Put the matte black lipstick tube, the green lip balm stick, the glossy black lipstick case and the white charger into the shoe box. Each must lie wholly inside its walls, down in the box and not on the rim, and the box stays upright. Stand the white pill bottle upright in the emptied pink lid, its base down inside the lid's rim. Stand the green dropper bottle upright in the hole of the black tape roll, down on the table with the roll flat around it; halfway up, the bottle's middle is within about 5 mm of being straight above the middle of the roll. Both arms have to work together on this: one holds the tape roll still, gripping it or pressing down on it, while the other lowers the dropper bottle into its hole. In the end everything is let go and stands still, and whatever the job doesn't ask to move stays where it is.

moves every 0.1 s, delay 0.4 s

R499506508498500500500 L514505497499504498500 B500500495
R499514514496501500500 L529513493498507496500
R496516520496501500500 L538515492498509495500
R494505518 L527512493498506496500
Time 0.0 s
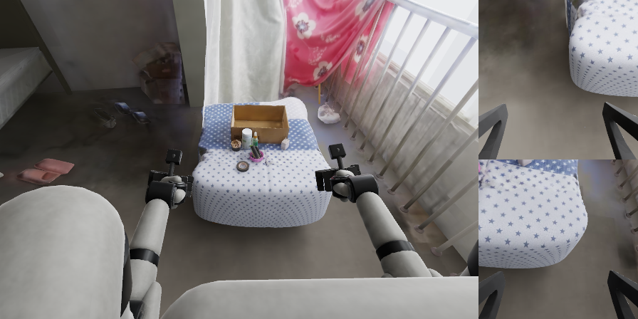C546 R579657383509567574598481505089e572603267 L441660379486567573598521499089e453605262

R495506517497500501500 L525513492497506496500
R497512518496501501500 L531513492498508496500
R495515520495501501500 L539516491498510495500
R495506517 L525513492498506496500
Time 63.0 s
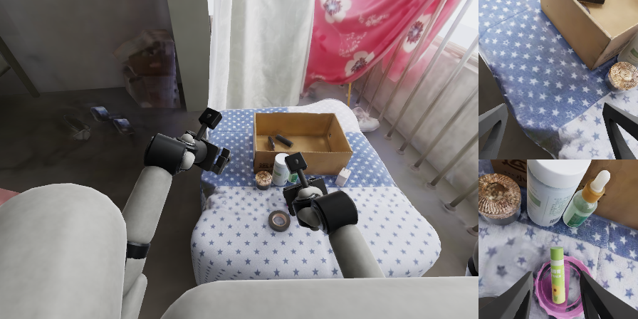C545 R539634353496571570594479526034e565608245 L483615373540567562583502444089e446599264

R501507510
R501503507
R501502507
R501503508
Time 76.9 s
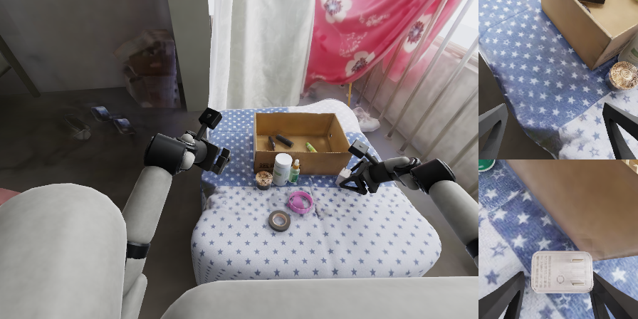C545 R582643372450577540562501578055e600586264 L483615373540567562583502445089e446599264

R500501501501501500495
R500501501501501500495
R500501500500500501490
R499500500500500501490
R499501499500500500490
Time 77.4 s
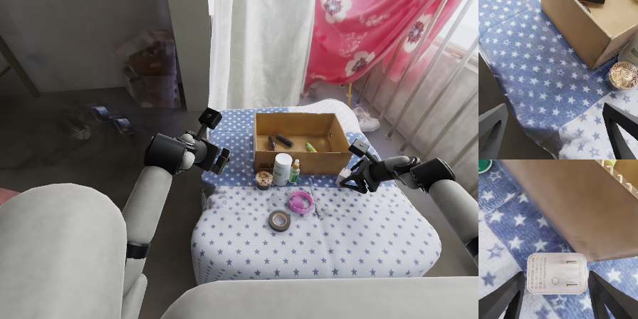C545 R582642373450577541563500578053e600586265 L483615373540567562583502445089e446599264

R500502499500500500490
R499501500500500500490
R500501500500500500495
R500501500500500500495
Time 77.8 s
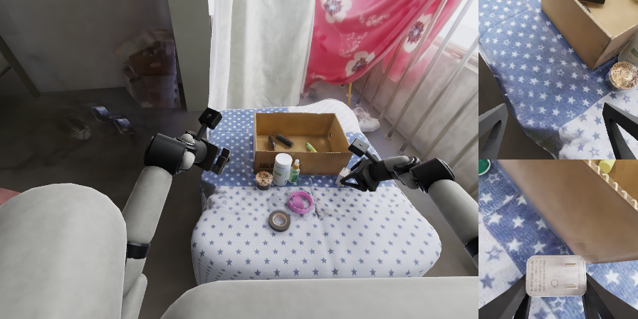C545 R582642373450576541563499578040e600586265 L483615373540567562583502445089e446599264

R500490496499501500495
R500478493499502500505
R503459496499506499500
R504451497498510498500
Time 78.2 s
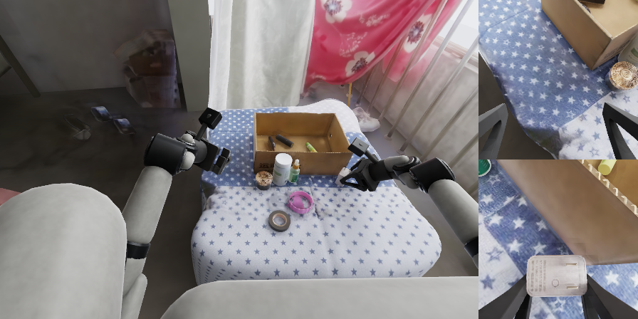C545 R582642373450576541563499578040e601586264 L483615373540567562583502445089e446599264

R501444499498511498500
R500443499498512498500
R495451509497515498500
R489453521499516497500
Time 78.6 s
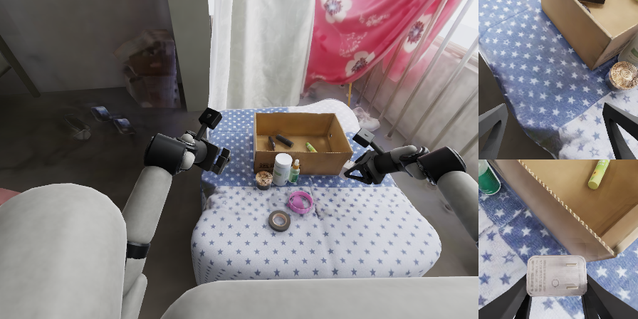C545 R582627372454577544569500572040e603584263 L483615373540567562583502445089e446599264

R481478528499513498500
R479499530500510499500
R480514530499510500500
R487510519499507500500
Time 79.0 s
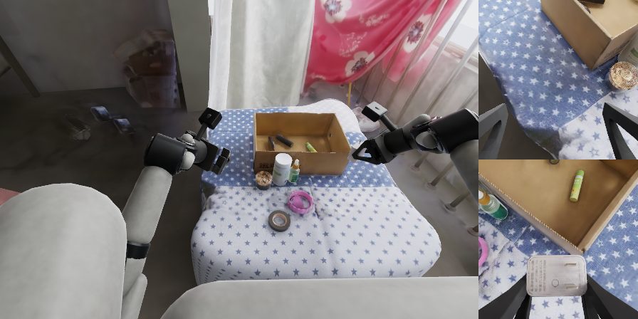C545 R581609373466581547582502556040e602582269 L483615373540567562583502444089e446599264

R485511518499505500500
R487510524500507498500
R482515528499508499500
R483511518499505500500
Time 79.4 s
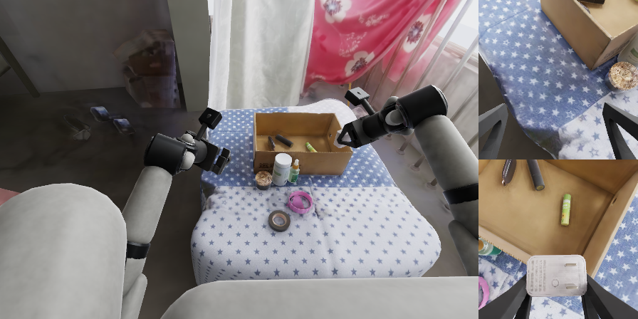C545 R571612383471582549588503547040e593582280 L483615373540567562583502445089e446599264

R486509519500505499500
R485512524500507498500
R480517528499508499500
R482509520500504500500
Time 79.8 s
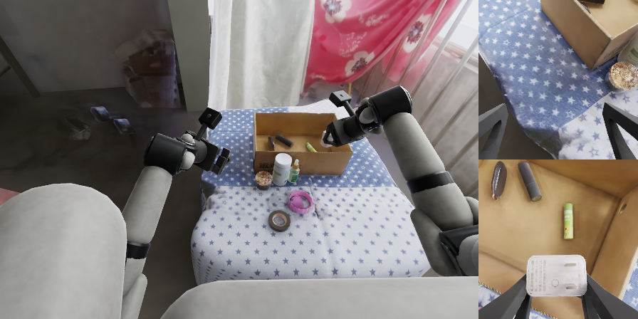C545 R566617391477583550592503539040e583584288 L483615373540567562583502445089e446599264

R484507520500504500500
R487512525500507499500
R481516526499507499500
R481508518500504500500
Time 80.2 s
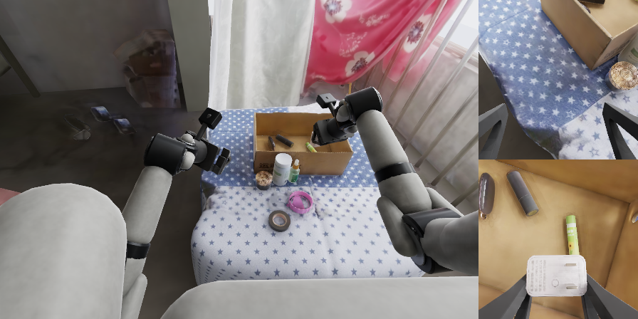C545 R560624398482585550595502530040e571582295 L483615373540567562583502445089e446599264

R490507511
R500512507
R503519503
R500516502
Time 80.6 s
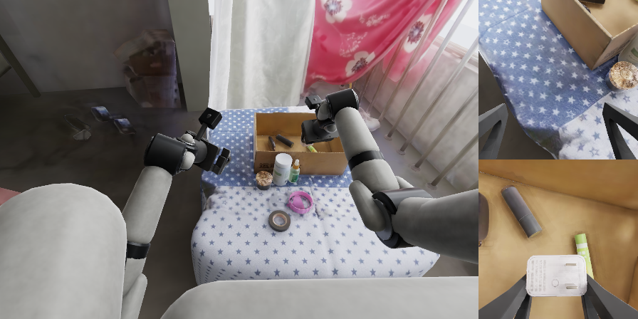C545 R554630406487586549597502522040e562578301 L483615373540567562583502445089e446599264

R499512502
R501506504
R502505503
R502506503501501499500
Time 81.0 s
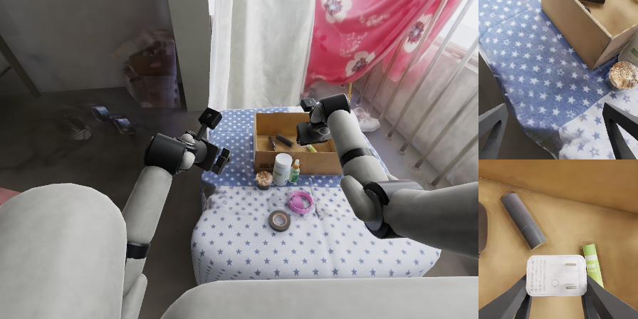C545 R554636407488586550598501522040e559576303 L483615373540567562583502445089e446599264

R501506503
R500507502
R501503503
R501500503
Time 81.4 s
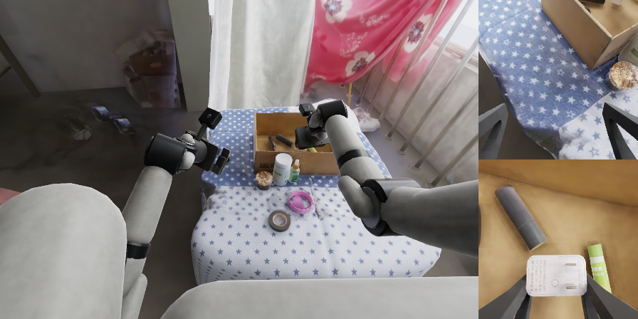C545 R554638408488585551598501521040e557576303 L483615373540567562583502445089e446599264

R502498503
R502497503
R502498502
R502499502
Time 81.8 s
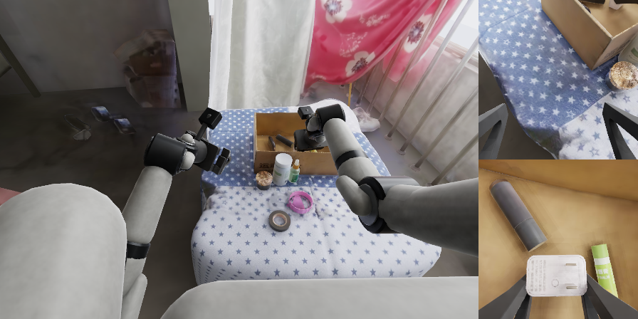C545 R554641408488586550598501521040e557575304 L483615373540567562583502445089e446599264

R502500501
hold
hold
hold
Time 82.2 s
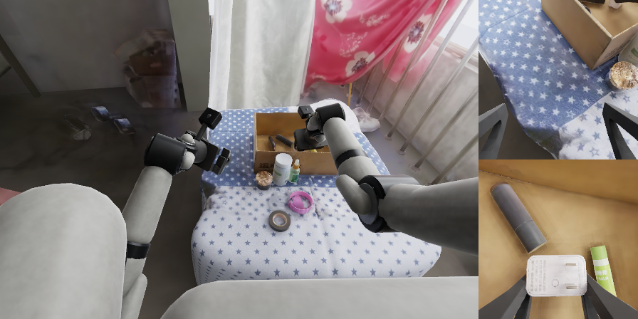C545 R554640408488585551598501521040e557575304 L483615373540567562583502445089e446599264

R500501500500501500515 L508506491501508498492
R500501500500501500515 L515511482502516496492
R499488499500499500511 L518517474501520495495
R499475497501498501500 L516518474500519495500
R500468493504495503500 L516515477501517495500
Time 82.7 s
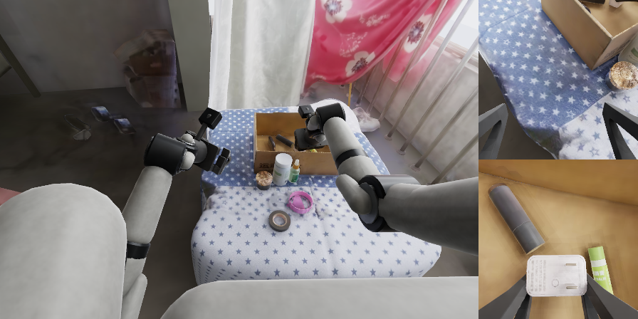C545 R554640409489585551598500520043e557575304 L484615372542566562581502442086e445598262

R501471486507491505500 L514514479501515496500
R503487481504492504500 L510513483500512497500e488495493
R505490478504492504500 L510514483500513497500e487494496
R500480479506490505500 L513513481501515497500
